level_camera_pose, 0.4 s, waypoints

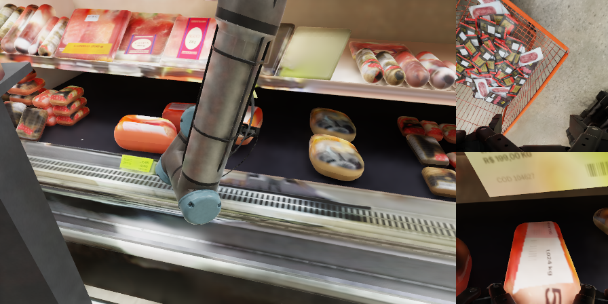R 42 447 798, 34 49 80, 92 0 -39, 71. L -641 -288 -279, -47 88 -8, 14 -2 -99, 87. Camera 508, 0 55 83, 100 0 0
R511612450534549580592500461071 L340428180453588492514498401087

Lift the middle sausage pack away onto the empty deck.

R494607441555558560574499433032
